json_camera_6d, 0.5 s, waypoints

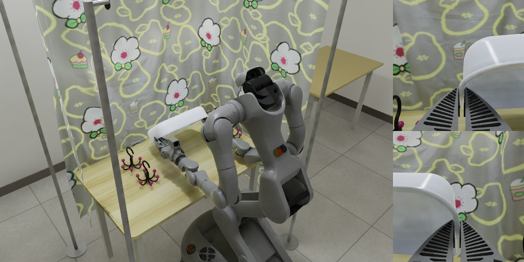R 38 -88 2126, -67 -57 47, 73 -42 54, 11. L -224 42 1946, -60 -45 66, 80 -30 52, 9. Camera 1286, 0 -83 -56
{"right": {"position": [0.038, -0.088, 2.126], "rotation": [0.114, -0.703, -0.702, 0.731, -0.419, 0.538], "gripper": 0.011}, "left": {"position": [-0.224, 0.042, 1.946], "rotation": [0.037, -0.839, -0.543, 0.801, -0.300, 0.518], "gripper": 0.009}}

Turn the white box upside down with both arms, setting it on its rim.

{"right": {"position": [0.075, -0.008, 2.126], "rotation": [-0.047, -0.804, -0.593, 0.738, -0.428, 0.522], "gripper": 0.008}, "left": {"position": [-0.187, 0.117, 1.943], "rotation": [0.043, -0.852, -0.522, 0.793, -0.289, 0.536], "gripper": 0.000}}
